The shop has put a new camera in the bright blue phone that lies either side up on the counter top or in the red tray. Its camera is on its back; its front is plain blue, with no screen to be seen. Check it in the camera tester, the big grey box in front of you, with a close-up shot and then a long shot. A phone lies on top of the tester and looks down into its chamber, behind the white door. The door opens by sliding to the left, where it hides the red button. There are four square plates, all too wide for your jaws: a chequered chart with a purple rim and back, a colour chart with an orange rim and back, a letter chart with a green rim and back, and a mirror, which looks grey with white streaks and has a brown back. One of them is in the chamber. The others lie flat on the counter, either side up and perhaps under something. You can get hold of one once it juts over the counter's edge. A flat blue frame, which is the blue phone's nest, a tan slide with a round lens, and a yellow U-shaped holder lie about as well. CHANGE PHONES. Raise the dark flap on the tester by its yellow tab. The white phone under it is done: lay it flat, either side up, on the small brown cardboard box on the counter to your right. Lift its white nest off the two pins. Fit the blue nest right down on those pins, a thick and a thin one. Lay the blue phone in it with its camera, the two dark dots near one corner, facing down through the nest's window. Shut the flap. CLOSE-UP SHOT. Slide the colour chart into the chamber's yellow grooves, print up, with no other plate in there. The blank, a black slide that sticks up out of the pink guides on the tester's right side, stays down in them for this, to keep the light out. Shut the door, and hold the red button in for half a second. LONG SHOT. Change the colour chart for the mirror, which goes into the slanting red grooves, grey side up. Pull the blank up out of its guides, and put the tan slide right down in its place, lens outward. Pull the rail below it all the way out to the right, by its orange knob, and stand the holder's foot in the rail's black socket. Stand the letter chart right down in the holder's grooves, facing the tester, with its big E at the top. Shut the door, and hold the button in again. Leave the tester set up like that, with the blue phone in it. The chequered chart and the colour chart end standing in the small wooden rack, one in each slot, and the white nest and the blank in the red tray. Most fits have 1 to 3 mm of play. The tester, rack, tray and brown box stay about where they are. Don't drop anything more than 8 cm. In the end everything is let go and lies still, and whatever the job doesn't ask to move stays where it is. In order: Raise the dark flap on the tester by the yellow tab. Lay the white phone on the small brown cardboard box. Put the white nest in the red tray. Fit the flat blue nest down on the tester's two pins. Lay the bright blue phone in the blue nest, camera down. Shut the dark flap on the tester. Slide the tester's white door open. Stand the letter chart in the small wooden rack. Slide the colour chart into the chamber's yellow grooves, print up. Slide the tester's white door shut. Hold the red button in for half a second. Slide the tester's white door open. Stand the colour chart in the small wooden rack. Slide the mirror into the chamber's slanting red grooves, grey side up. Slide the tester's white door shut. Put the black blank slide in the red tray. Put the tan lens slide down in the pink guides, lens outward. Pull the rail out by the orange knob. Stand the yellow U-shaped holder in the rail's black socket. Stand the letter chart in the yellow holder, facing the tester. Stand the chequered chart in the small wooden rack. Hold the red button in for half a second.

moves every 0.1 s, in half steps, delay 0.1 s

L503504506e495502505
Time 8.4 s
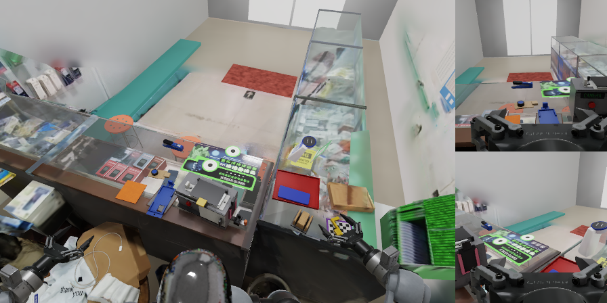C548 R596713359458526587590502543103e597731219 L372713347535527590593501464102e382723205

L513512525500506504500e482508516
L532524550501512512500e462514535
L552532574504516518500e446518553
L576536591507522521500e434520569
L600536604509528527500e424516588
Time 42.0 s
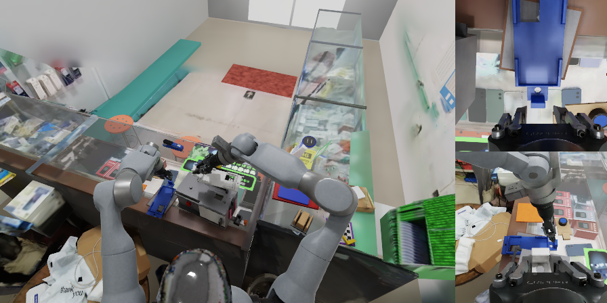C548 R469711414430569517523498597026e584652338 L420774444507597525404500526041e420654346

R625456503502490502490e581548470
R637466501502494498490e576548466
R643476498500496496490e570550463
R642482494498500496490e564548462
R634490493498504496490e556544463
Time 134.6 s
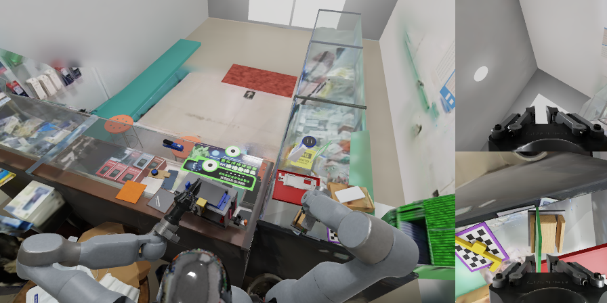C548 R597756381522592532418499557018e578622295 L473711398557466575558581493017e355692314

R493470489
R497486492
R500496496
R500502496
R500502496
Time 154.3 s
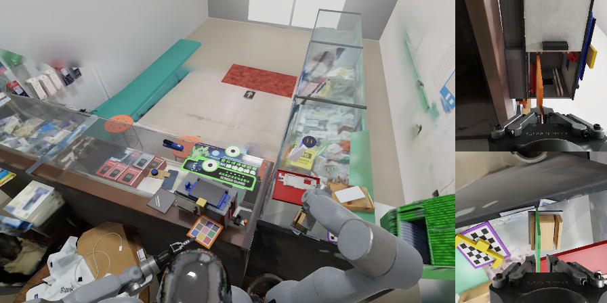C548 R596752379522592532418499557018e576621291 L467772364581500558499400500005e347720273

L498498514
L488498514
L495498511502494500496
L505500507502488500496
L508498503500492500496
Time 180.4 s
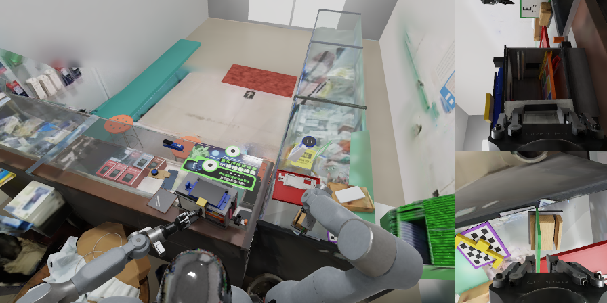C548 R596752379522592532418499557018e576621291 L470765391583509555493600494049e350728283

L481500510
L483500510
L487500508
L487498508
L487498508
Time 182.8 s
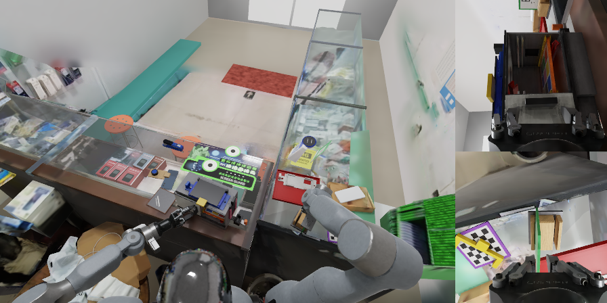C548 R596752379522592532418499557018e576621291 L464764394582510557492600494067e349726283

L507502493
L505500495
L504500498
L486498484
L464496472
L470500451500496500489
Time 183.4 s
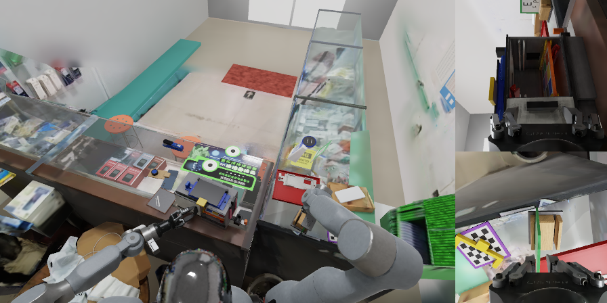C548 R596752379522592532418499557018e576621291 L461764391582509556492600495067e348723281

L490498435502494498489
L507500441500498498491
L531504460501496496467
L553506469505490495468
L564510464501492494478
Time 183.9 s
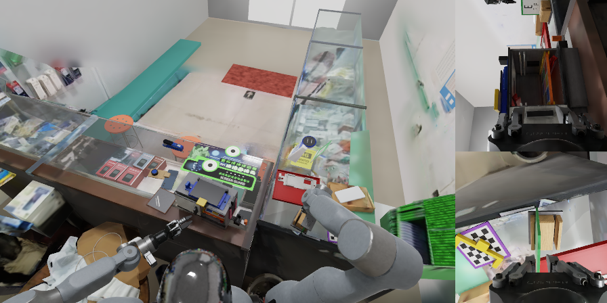C548 R596752379522592532418499557018e576621291 L464765380578506562495600497031e347719277

L550512494501494494486
L535518524501494496491
L522522533502494498494
L514518531502494500500
L511516523
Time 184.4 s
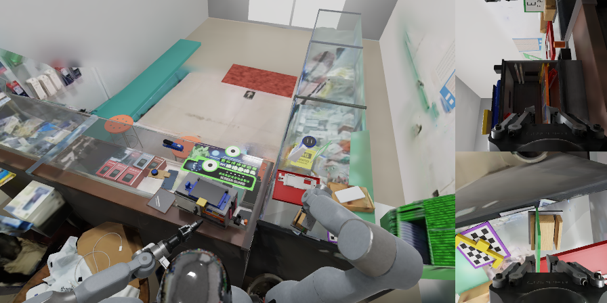C548 R596752379522592532418499557018e576621291 L474768383576502565499600498018e351731279

L506508513
L502506514502498500500
L502508516
L502508516
L500506514502498500500
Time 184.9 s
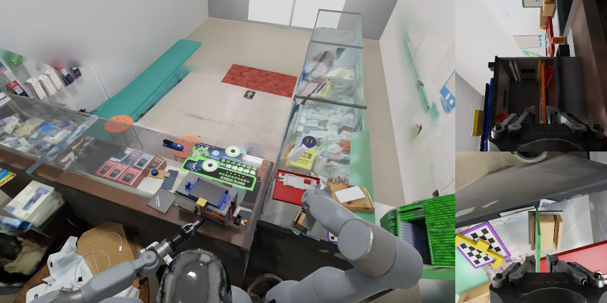C548 R596752379522592532418499557018e576621291 L475770386575501566499600499018e353736281

L501506512
L501506512
L501506512
L501506510
L499504506
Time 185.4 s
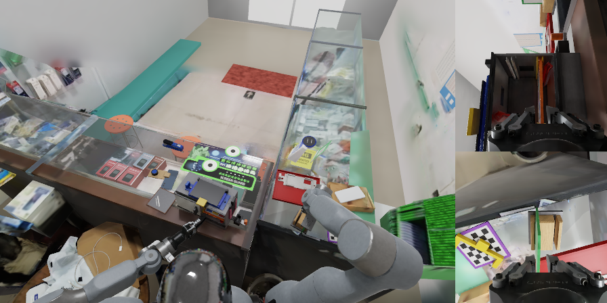C548 R596752379522592532418499557018e576621291 L476771388575500567500600499018e354739283

L498502502
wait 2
L510502513500498500500
L521502524
L525500525
L519500524
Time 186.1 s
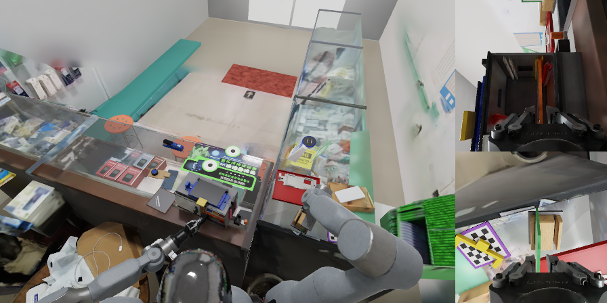C548 R596752379522592532418499557018e576621291 L480771391574500567500600499018e357743285

L519500522
L519500522
L510500513500498500481
L501502506500498500481
L498502500500500500490
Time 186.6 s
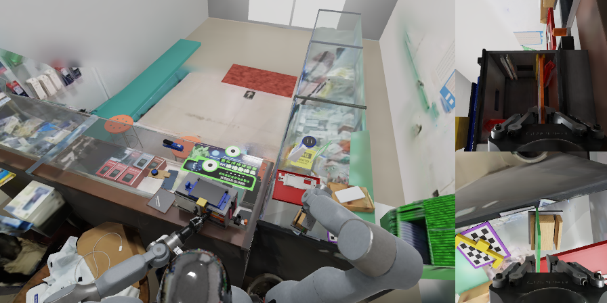C548 R596752379522592532418499557018e576621291 L483772395574501568500600499005e359746288

hold
hold
hold
L495500491
L489500479
L483500460
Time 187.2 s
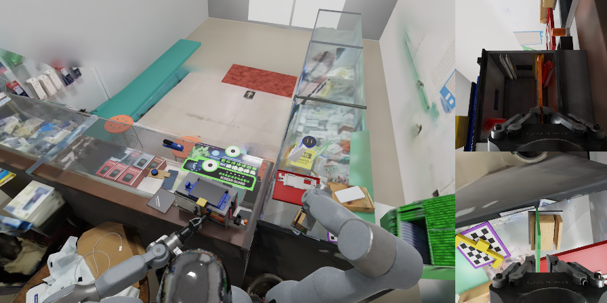C548 R596752379522592532418499557018e576621291 L482772393574500567500600499005e358744286

L477500448
L472500439
L472498435
L483500458
L482500456
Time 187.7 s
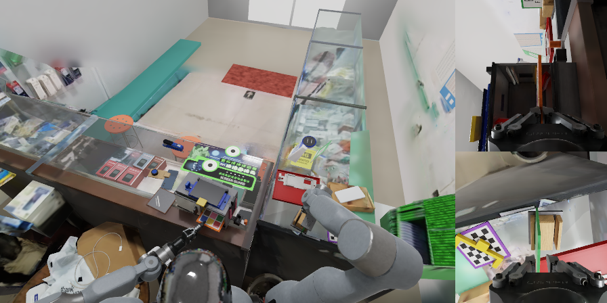C548 R596752379522592532418499557018e576621291 L476772380574500567500600499005e352735279

L477498446
L482500456
L487498463
L485498464
L488500465
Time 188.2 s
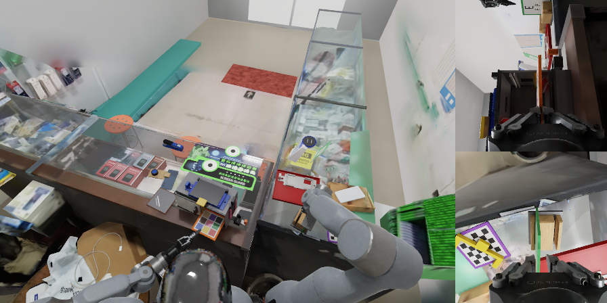C548 R596752379522592532418499557018e576621291 L471772370574500567500600499005e349728275

L491500473
L494500481
L494500483
L494500485
L494500487
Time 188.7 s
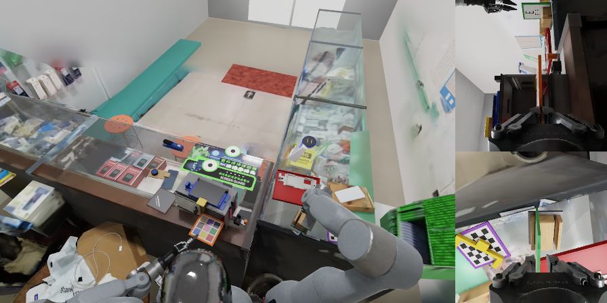C548 R596752379522592532418499557018e576621291 L469772365574500567500600499005e348723273

L495500489
L494500487
L496502486
L497500488
L497500494
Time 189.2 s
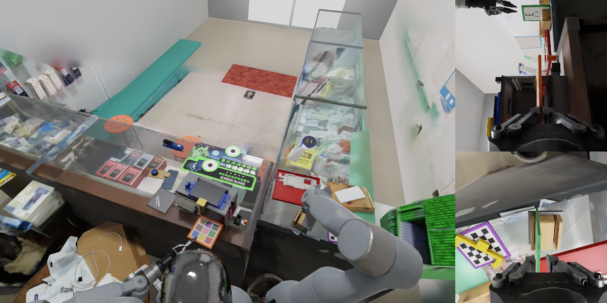C548 R596752379522592532418499557018e576621291 L468772362574500567500600499005e347721273

hold
hold
hold
L505490493500498496496e500498502
L516464480500498486496e499498506
L526432467501498472496e499500512
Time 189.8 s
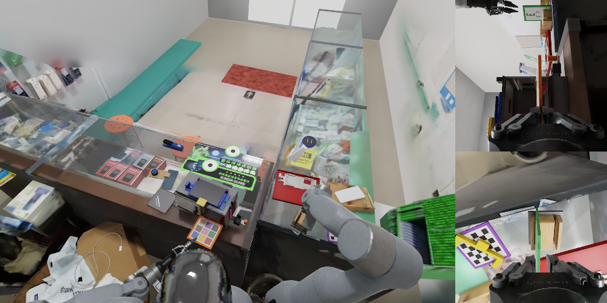C548 R596752379522592532418499557018e576621291 L469769360573497568505600499005e347720273

L525408459501496462496e500500518
L516398454499494456496e500500520
L507400457499492458496e501498522
L496414464498492464496e500498520
L491434473497492472496e500498516
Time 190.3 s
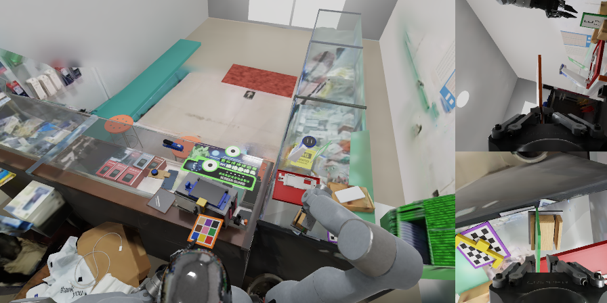C548 R596752379522592532418499557018e576621291 L471746351563473573539592501005e347720277

L490458485498494482496e501498510
L497482494499498492496e501500506
L500496500
hold
hold
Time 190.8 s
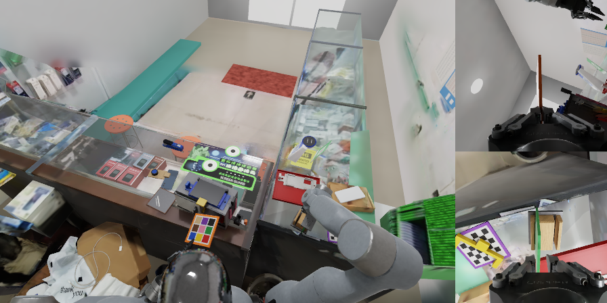C548 R596752379522592532418499557018e576621291 L469741349559469575545589501005e347720280

hold
L503496506e500504504
L504492520500498496496e504512514
L507484537499496490496e510524529
L513478553498496486496e514532547
L520472564498496486496e520534562
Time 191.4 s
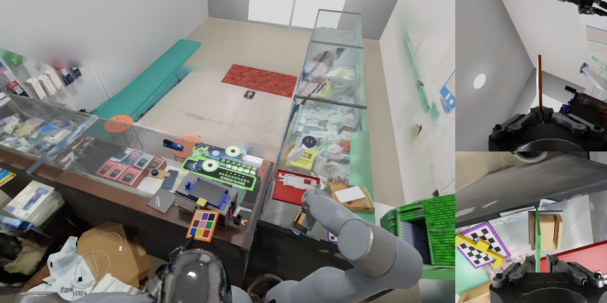C548 R596752379522592532418499557018e576621291 L471738356555467577551586500005e349723286

L529466569498498486496e526530577
L539462570498500486496e532520593
L547460569499502488496e537508602
L556458562499506492496e539490606
L559460555500508496496e541474602
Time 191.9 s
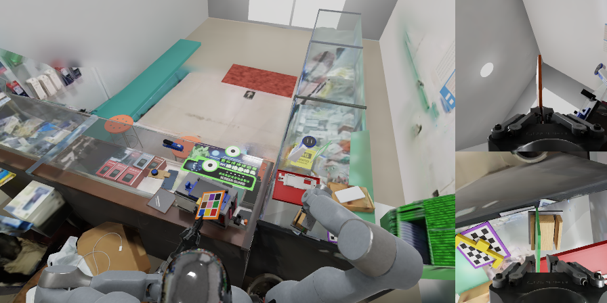C548 R596752379522592532418499557018e576621291 L481729373551464578561579497005e357726307

L558462545500508502496e540462596
L553468538500506504496e538454582
L546472529501506506496e535456568
L537480520501504506496e528462549
L520488514e518476528
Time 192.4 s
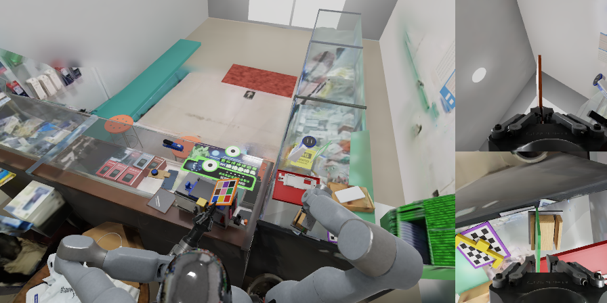C548 R596752379522592532418499557018e576621291 L493722382556466576558581493005e365718326

L509496505e507490511
hold
hold
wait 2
R465496508505496511500e514504484
R369474530519488542500e553520443
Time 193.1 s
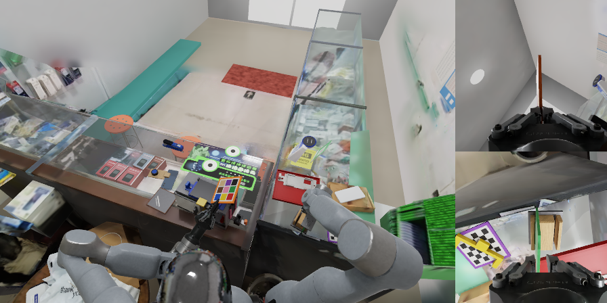C548 R594752380519592533418497557018e580623287 L494721383556466575558581493005e367716329

R254424547536474576500e596546399
R185350541548458595500e618576378
R303386517531472557500e573554424
R319358488533470552500e568564435
R294320465538462564500e577582436
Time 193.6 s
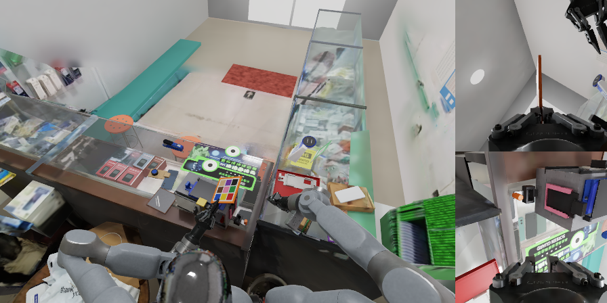C548 R538726387456571555429435526018e597634270 L494722383556466575558581493005e367716329

R335340456532466550500e562572450
R434430474512484519500e526534481
R485484492502496504500
hold
hold
